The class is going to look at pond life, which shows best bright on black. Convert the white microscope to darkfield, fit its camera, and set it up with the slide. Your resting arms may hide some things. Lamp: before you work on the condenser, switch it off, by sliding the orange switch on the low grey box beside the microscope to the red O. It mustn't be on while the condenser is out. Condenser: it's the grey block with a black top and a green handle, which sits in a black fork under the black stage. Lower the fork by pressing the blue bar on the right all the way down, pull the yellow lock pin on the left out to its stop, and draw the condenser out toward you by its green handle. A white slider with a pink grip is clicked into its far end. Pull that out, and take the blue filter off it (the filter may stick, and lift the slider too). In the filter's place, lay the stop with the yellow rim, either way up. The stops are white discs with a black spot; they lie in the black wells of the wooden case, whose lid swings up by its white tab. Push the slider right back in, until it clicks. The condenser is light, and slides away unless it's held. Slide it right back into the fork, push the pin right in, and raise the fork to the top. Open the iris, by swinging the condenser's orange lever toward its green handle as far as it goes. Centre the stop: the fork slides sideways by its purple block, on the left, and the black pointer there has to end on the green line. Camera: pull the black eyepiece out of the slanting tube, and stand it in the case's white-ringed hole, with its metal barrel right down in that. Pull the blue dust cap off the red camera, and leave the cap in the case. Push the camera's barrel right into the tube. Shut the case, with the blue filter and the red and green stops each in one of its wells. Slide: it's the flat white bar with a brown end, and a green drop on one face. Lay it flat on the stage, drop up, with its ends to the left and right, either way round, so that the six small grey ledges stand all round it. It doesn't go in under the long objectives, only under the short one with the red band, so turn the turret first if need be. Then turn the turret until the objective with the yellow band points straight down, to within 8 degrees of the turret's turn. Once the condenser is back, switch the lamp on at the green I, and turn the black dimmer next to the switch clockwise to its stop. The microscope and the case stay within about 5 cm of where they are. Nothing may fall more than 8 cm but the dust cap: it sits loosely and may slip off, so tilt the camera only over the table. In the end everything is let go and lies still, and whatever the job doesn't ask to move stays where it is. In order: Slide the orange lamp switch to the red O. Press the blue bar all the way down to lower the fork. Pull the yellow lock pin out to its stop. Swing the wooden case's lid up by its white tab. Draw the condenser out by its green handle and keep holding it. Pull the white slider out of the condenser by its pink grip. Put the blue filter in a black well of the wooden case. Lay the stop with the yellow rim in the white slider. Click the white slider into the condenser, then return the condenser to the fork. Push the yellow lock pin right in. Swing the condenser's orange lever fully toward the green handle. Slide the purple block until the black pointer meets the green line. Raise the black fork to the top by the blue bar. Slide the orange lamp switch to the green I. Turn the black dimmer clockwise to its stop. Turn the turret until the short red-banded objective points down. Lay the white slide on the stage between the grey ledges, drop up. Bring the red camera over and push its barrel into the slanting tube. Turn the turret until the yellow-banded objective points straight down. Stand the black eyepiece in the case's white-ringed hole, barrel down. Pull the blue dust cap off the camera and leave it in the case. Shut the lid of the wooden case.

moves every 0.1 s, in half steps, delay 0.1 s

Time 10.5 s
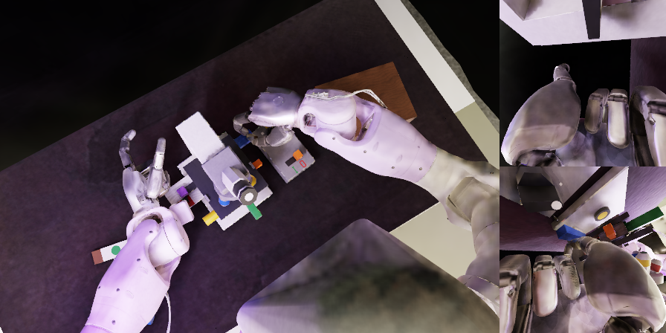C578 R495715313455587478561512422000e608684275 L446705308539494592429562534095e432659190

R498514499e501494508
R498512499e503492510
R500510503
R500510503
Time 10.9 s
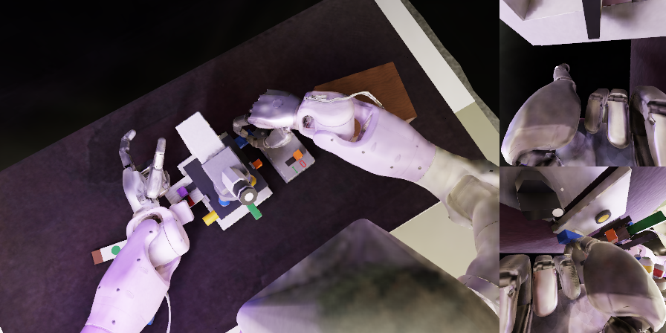C578 R495718313455586478561512422000e608684275 L446705308539494592429562534095e432659190

R500510503
R500510500
R500508500
R500508500
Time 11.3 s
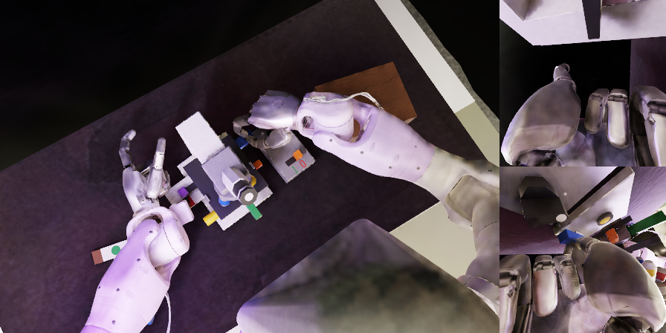C578 R495719313455586478561512422000e608684275 L446705308539494592429562534095e432659190

R500506500
R500508500
R500508500e503492507
R500510500e503492510
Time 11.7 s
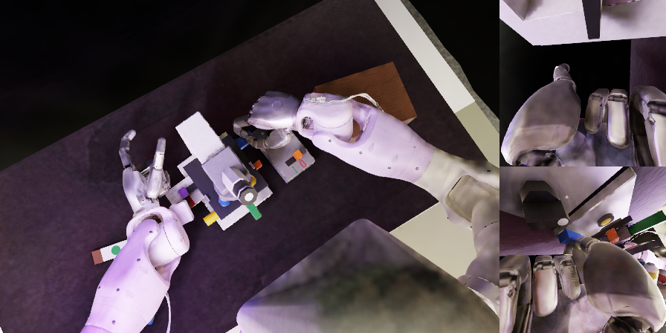C578 R495721313455586478561512422000e608684275 L446705308539494592429562534095e432659190

R502508501
R502508501
R500508500
R500510500
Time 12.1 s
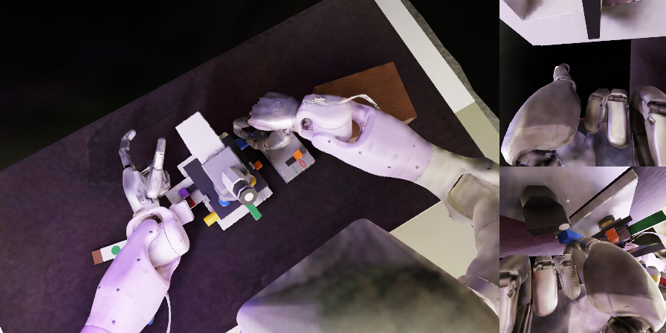C578 R495722313454586478561513422000e608683276 L446705308539494592429562534095e432659190

R500508500
hold
hold
hold
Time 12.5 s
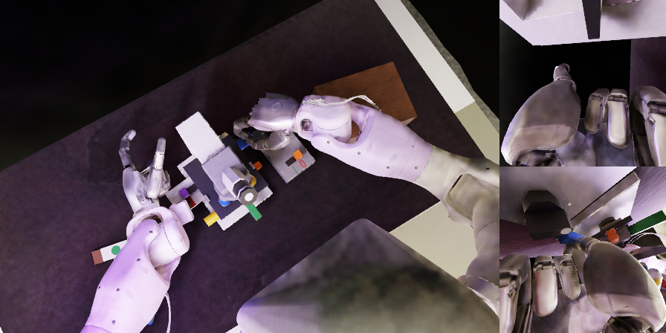C578 R495723313455586478561512422000e608683276 L446705308539494592429562534095e432659190

hold
R500504500
R500506500
hold
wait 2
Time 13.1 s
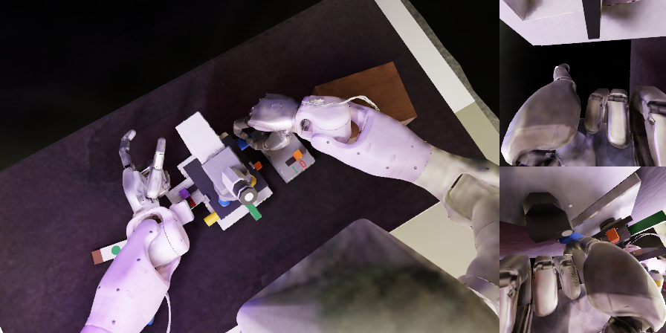C578 R495724314455586478561513422000e608683276 L446705308539494592429562534095e432659190

hold
R504490501
R508478503
R507470505
R503482502
R502494501
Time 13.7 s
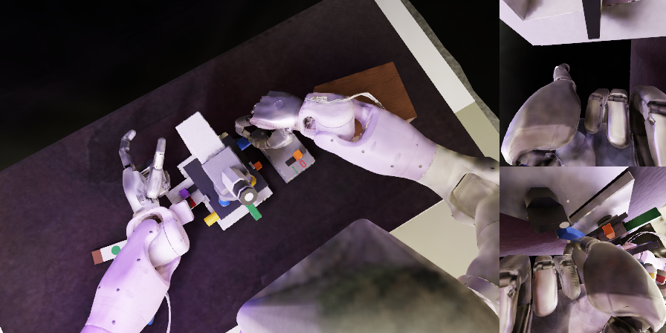C578 R496720314455587478561512422000e609682276 L446705308539494592429562534095e432659190

hold
hold
hold
R502492501500500500540 L500500500500500500460
R503490502500500500540 L500500500500500500460
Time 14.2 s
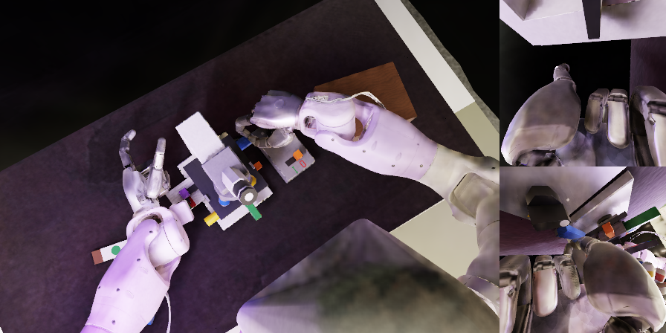C578 R496720314455587478561512422007e609682276 L446705308539494592429562534083e432659190

R503490502500500500540 L500500500500500500465
R502490501500500500540 L500500500500500500484e506516487
R502492501500500500534 L500500500500500500493e508518486
R503492502500500500517 L500504497
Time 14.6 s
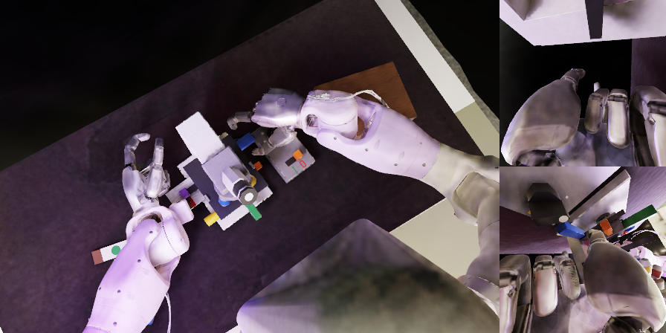C578 R497718314455587478561512422074e610682277 L446705308539494592429562535034e432661189

R503492502
R502492501
R502492501
R503490502 Le507514490
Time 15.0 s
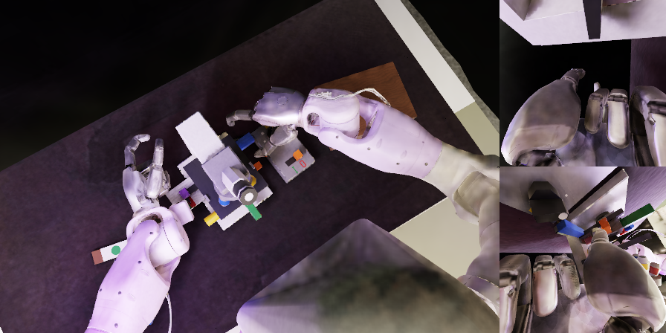C578 R497716314455587478561512422078e611681277 L446705308539494592429562535034e433662188

R503490502 Le508518489
R503492502
R502492501
R502492501
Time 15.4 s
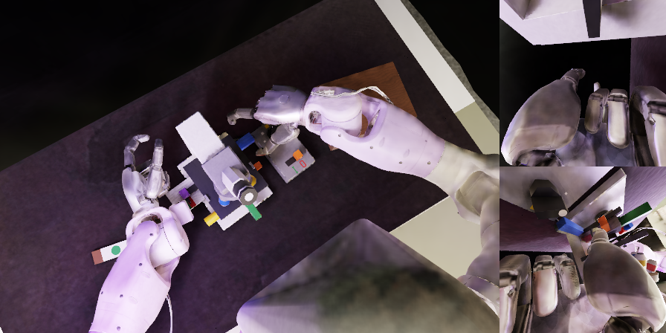C578 R498715315455587478561512422078e611681277 L446705308539494592429561534034e434664187

R500494503
hold
Le505508493
Le505508493
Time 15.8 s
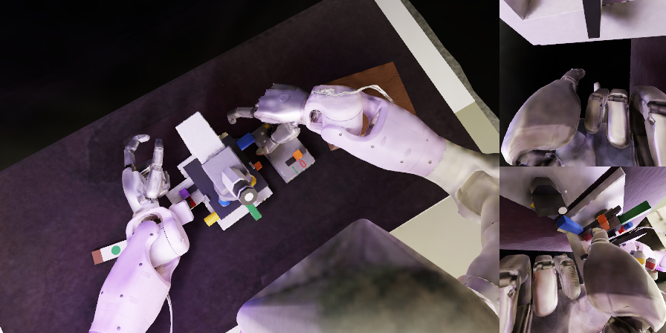C578 R498714315455587478561512422078e611680277 L446705308539494592429561534034e434664187

hold
hold
hold
R500498497499500502500e501502496
R500494493494502505500e504508488
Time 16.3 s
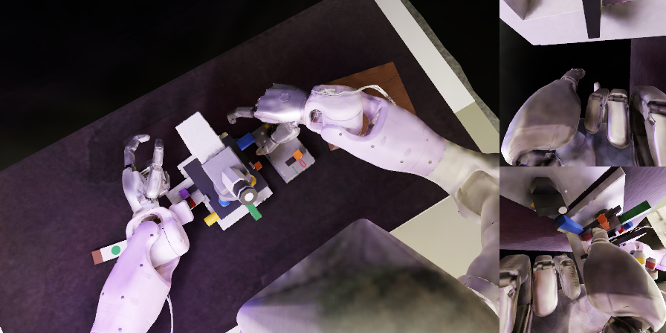C578 R498714315455587478561512422078e611681277 L446705308539494592429561534035e434665186

R499490484486506512500e507516476
R504484481482510519500e509522463
R510478482479514522500e514528449
R520476485476518527500e517528438
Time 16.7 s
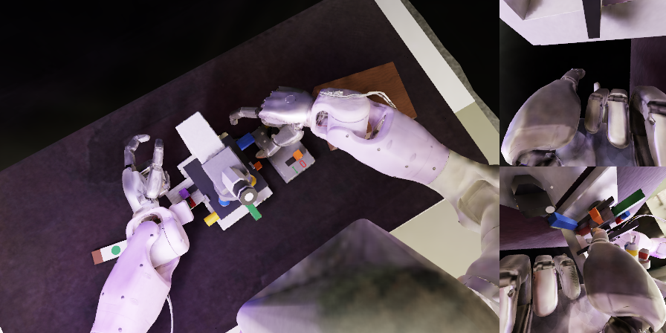C578 R499711312445579472555510417078e613684271 L446705308539494592429561534035e434665186

R535474493475522529500e522528427
R553476501473526528500e526524418
R574480510473532528500e530518409
R595486518474536526500e534508399
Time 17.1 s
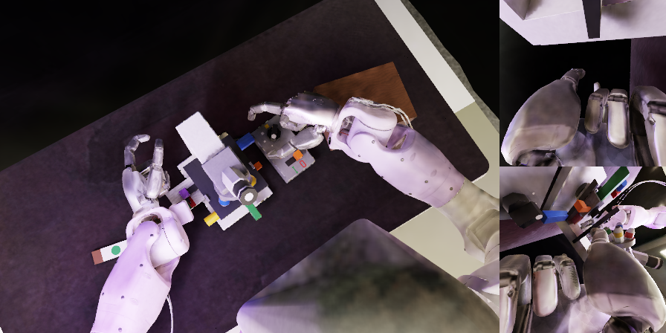C578 R510705312422557472535502406078e619689252 L446705308539494592429561534035e434665186

R614490522477538523500e537498396
R632494522481542516500e539486393
R647496518485544511500e539474393
R657496513488542506500e537462396
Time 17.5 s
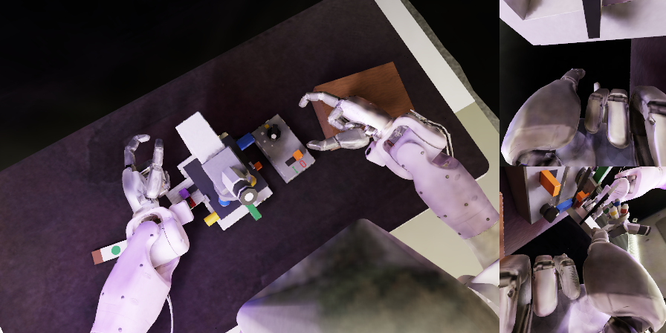C578 R538703317410542491505490401078e627686230 L446705308539494592429561534035e434665186

R657492506492540501500e534452404
R652486499495538497500e531446411
R642482493497532493500e526442421
R626478488499528492500e520442433
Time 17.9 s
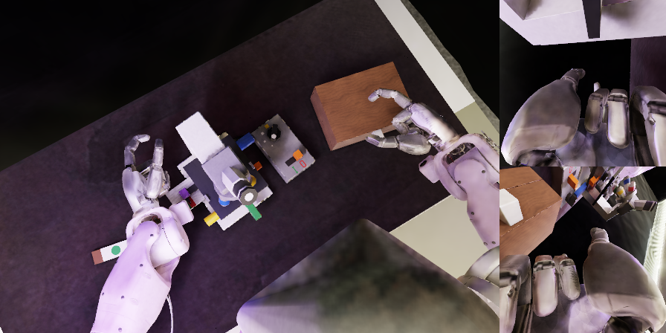C578 R567700318410543512481486403078e633678213 L446705308539494592429561534035e434665186

R605474486500522490500e516444445
R584476488500518490500e513452458
R560480491500512493500e508464471
R533488494501506496500e504480483
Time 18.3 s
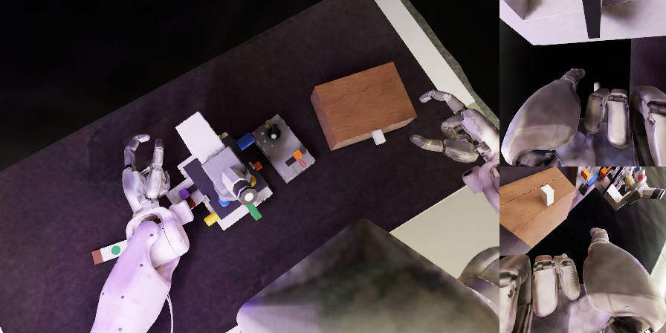C578 R589695315417549526464488407078e636667202 L446705308539494592429561534035e434665186

R511496498e502492494
hold
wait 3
R499520492494504505500e490508493
R488566475478510521500e466526479
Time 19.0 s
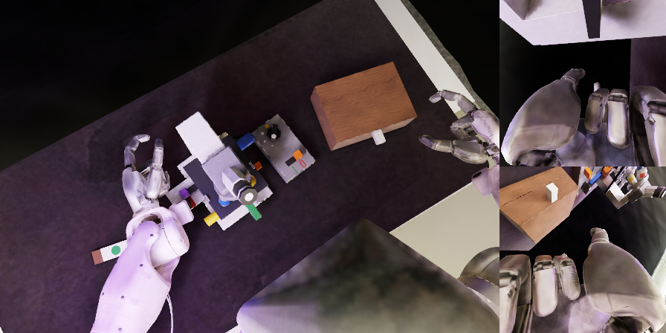C578 R590696314417549526463486408078e634667199 L446705308539494592429561534035e434665186

R466614454462516537500e440546470
R435630440454514544500e424554466
R415610440459508544500e424548473
R430566458473504532500e447530485
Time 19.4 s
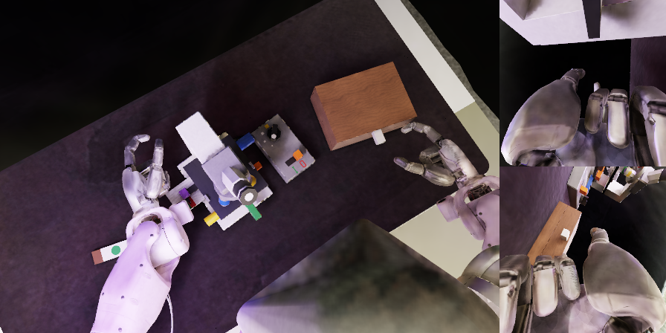C578 R580717305408533523463454419078e625674195 L446705308539494592429561534035e434665186

R468524483489502512500e479512492
R495504497
hold
hold
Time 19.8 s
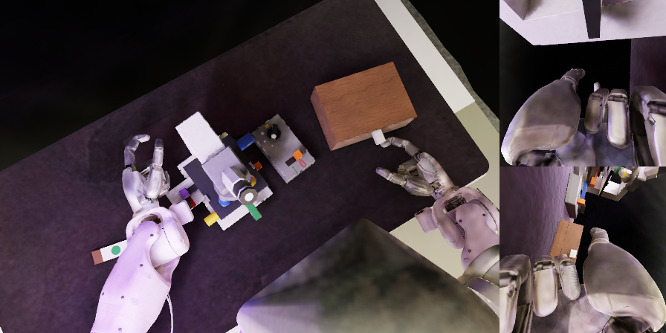C578 R574723301406525522467444424078e619677193 L446705308539494592429561534035e434664186

hold
L503502495498502499500e497496498
L512510479493510500500e485482490
L520520458486520500500e475462477
L524530431478524497500e465446466
L524540404471524492500e463436455
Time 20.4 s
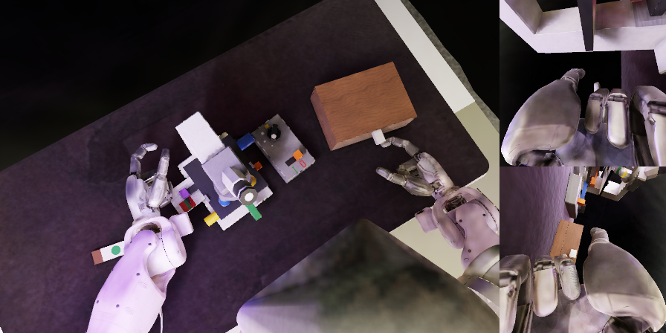C578 R574723301406526522467444424078e619677193 L451710299551502586435567537035e430657181

L520546382466524489500e469430444
L517546365464520485500e475428438
L516538359465514480500e483430434
L518528366468508480500e492440435
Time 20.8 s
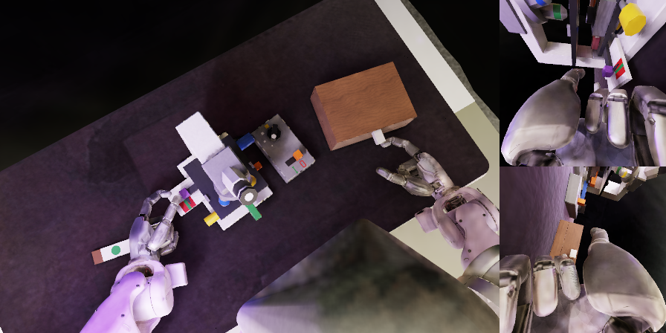C578 R574723301406526522467444424078e619677193 L456719271565516575449582527035e425644170

L520516385473504479500e499450443
L519508413481502482500e502464455
L511502449488500489500e502480472
L503500482e501492488
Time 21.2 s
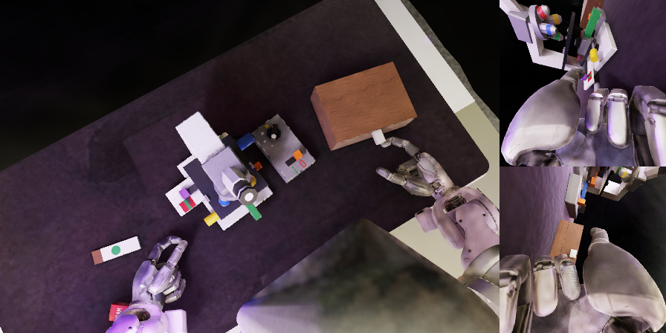C578 R574723301406526522467444424078e619677193 L460722253568518571460590515035e424636161

hold
hold
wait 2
L515506520e497512522
L556518566e495540570
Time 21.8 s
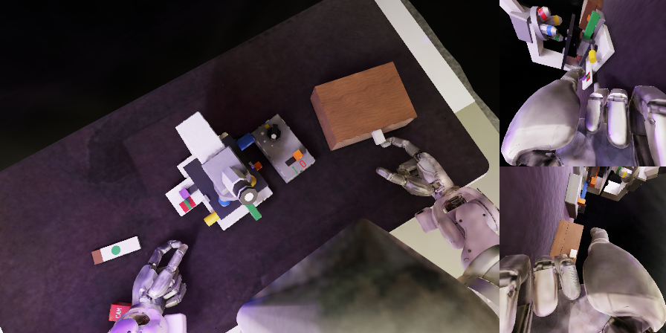C578 R574723301406526522467444424078e619677193 L461722253568519571461591514035e424636162

L592524594e501562603
L586518575e508552586
L541506532e505524538
L508500506
